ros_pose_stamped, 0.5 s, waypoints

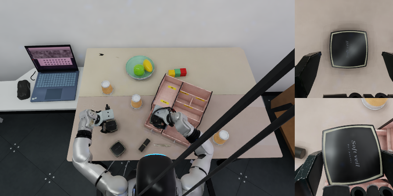R 337 -37 104, 29 54 -79, 91 -41 6, 69. L 329 222 64, 10 -42 -90, -97 -23 0, 82. Camera -5 36 977, 47 -2 -88, -2 -100 2
right_pose: {position: {x: 0.3369, y: -0.0369, z: 0.1036}, orientation: {x: -0.788, y: -0.523, z: -0.286, w: 0.153}}
right_gripper: {position: 0.0688}
left_pose: {position: {x: 0.3293, y: 0.2219, z: 0.0644}, orientation: {x: 0.767, y: -0.604, z: 0.171, w: 0.137}}
left_gripper: {position: 0.0818}

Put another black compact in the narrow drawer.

right_pose: {position: {x: 0.3202, y: -0.1186, z: 0.0860}, orientation: {x: -0.812, y: -0.479, z: -0.303, w: 0.142}}
right_gripper: {position: 0.0527}
left_pose: {position: {x: 0.3310, y: 0.2227, z: 0.0645}, orientation: {x: 0.769, y: -0.600, z: 0.173, w: 0.135}}
